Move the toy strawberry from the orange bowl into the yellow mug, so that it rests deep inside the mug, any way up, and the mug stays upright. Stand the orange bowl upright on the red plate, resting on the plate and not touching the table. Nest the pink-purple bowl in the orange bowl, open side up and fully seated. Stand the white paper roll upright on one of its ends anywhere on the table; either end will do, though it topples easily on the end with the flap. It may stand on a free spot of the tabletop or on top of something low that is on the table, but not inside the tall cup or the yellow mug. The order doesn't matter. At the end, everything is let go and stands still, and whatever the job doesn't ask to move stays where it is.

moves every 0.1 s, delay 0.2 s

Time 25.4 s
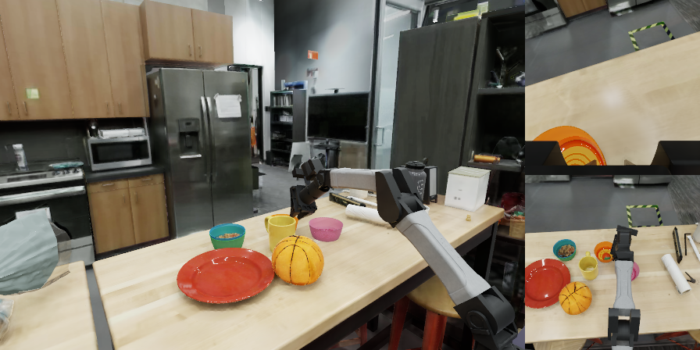C513 R528601510455564562588523541031

R499505495
R499505495
R499505495
R500504496
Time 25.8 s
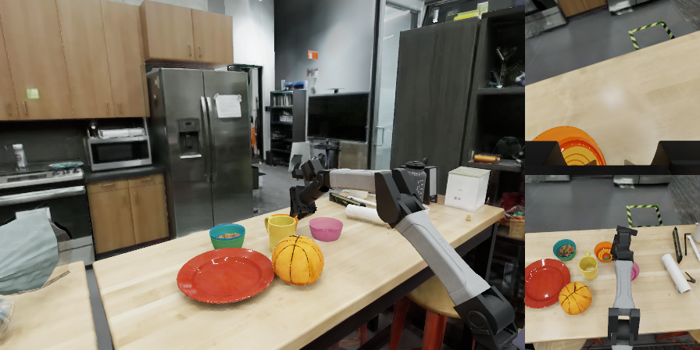C513 R528602510455564562588523541031

R501504497
R502503499
R503503500
R502502500
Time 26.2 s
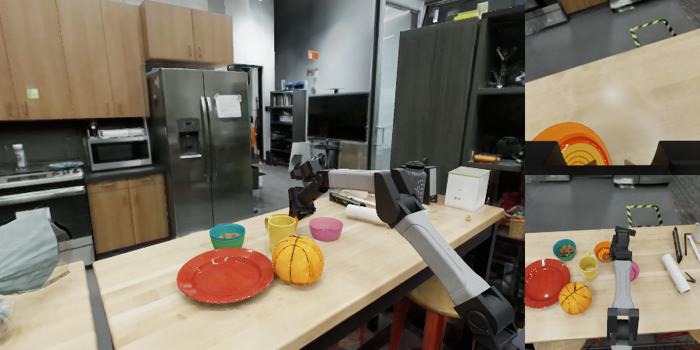C513 R527602508455565561588523541031

R502502500
R502502500
R501502500
R501502500
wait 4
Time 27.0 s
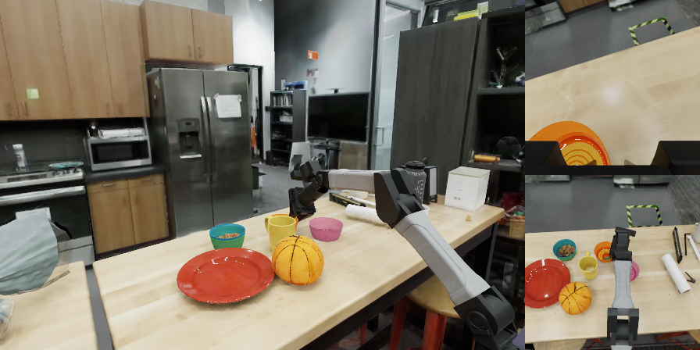C513 R527603508455566561589522541031

hold
R500499500500500500469
R500499500500500500469
R500499500500500500482
hold
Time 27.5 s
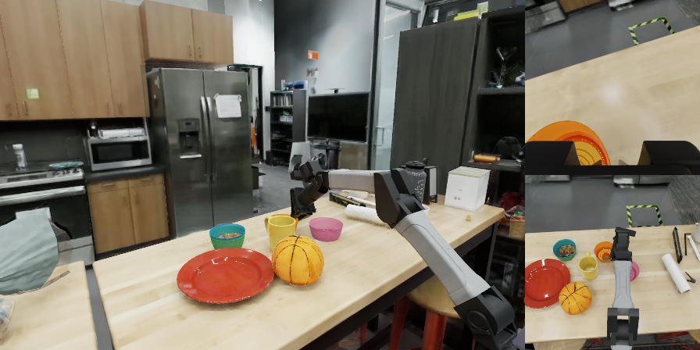C513 R527603508455566561589522541011

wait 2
R500494500
R500488500500501499498
R504477501501507500498
R507467502502513501498
R517453500502517502498
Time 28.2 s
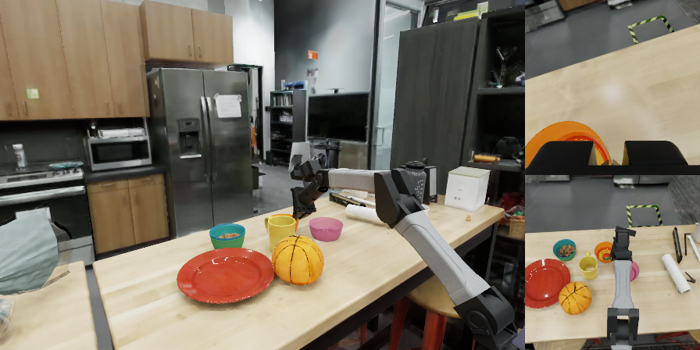C513 R528602508457567560589522540003

R526434497504519503498
R529416490506515504498
R522420491507510505498
R521414486508507506498
